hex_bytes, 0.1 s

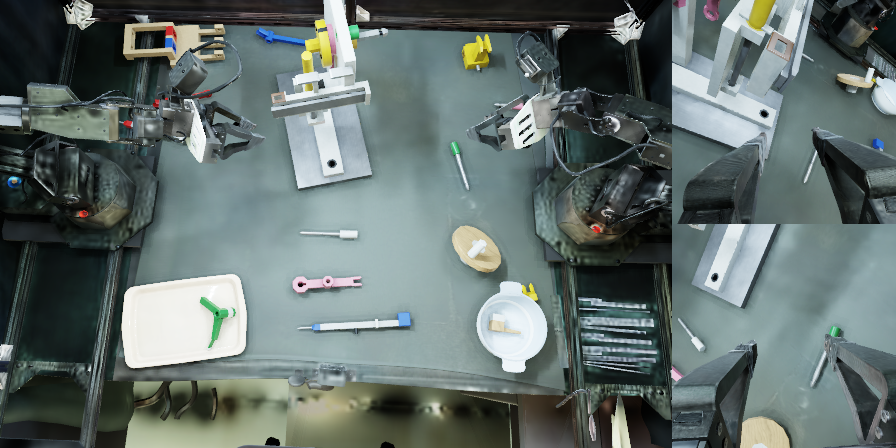R 242 805 402, -66 69 29, 68 40 61, 53. L -141 774 375, 87 47 18, 41 -46 -79, 35. Camera 972, -1 96 27, 100 1 0

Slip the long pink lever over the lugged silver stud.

80C82C8057D97FB8522EC7BC84F81B7F87AC840687
